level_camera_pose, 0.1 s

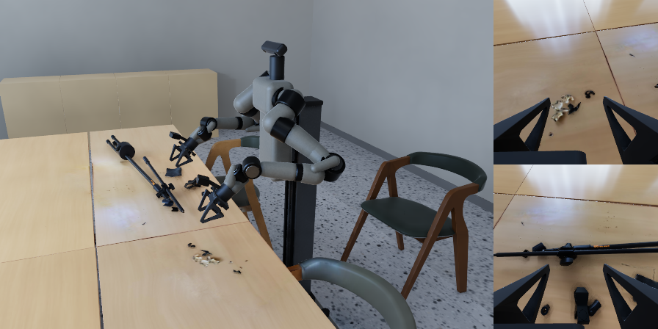R -332 678 1891, -66 68 -32, -44 -1 90, 89. L -154 679 1358, -72 68 -14, -19 0 98, 89. Base. Camera 832, 0 34 94, 100 0 0
R417669723434568468456499590089 L461670590428568486481500598089 B500500500

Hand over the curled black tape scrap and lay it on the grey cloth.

L461670591429569488485502599046
